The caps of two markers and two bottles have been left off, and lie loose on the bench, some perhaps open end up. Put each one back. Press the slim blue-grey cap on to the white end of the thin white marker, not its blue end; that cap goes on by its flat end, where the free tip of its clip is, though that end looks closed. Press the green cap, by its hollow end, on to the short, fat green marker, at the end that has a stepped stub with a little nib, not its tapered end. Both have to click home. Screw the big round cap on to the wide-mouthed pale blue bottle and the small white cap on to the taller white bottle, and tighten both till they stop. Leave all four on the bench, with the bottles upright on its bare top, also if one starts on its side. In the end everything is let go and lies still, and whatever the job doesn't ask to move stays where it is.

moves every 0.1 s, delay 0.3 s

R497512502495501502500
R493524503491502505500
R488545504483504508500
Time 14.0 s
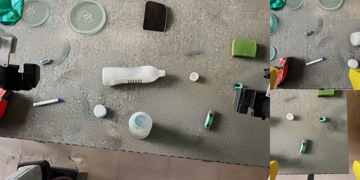C574 R581688298506589545599500487094 L419683317504585552600501490094

R484558504477506510500
R481566502473508510486
R480569500471510509486
R479569498471512506475
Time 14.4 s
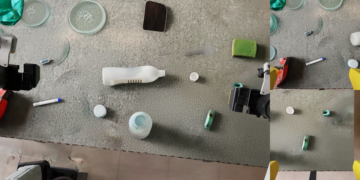C574 R579697299501594534599504487094 L419683317504585552600501490094

R479569498471513504481
R480568499474513501480
R482569499476513499488
R486559496483510498494
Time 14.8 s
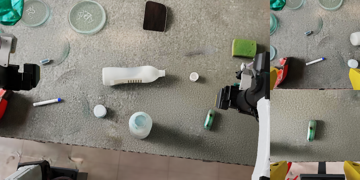C574 R572721299492600501597508478066 L419683317504585552600501490094

R490549494490508498500
R494533493495505498500
R496524493497503498500
R497514495498502498500
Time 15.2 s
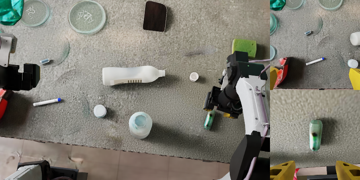C574 R566742299489597478595503469051 L419683317504585552600501490094

R498508496
R499504499
R499503500
R499503500
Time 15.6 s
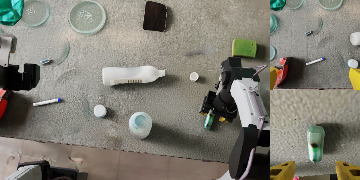C574 R565751297489596475594501465050 L419683317504585552600501490094

R499502500
R499502499
R500502499
hold
